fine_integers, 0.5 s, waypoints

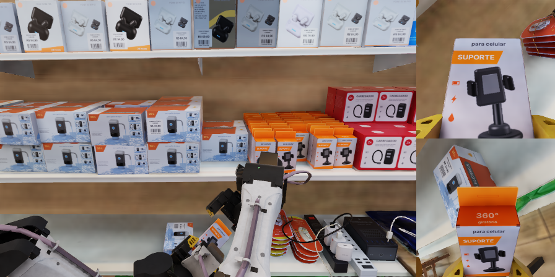R 245 -213 198, 57 38 -73, -34 -70 -63, 88. L 235 -151 137, 89 -46 3, -33 -69 -65, 50. Camera -321 -173 577, 96 1 -26, 1 -100 0
24484,-21295,19775,-23827,7084,-6374,8751,23546,-15141,13725,-17257,11562,-21276,5039

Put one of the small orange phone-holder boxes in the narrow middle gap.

26012,-18821,16660,-23770,7100,-6774,8674,23364,-15220,13954,-17260,11480,-21354,963
